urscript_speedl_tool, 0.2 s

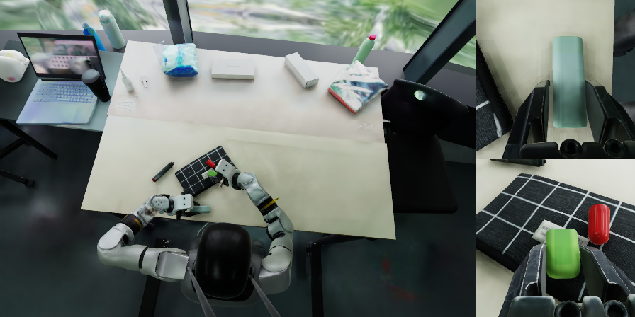R -69 1028 357, -76 53 36, 44 3 90, 26. L -129 1049 229, 74 67 5, 7 0 -100, 25. Camera 1065, 2 92 38, 100 -2 0

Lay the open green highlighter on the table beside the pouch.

speedl(in_tool([-0.007, 0.000, 0.005, -0.05, 0.00, -0.01]), a=5) # right
rq_move(255) # right
speedl(in_tool([0.000, -0.002, -0.002, 0.00, 0.00, 0.00]), a=5) # left
rq_move(255) # left
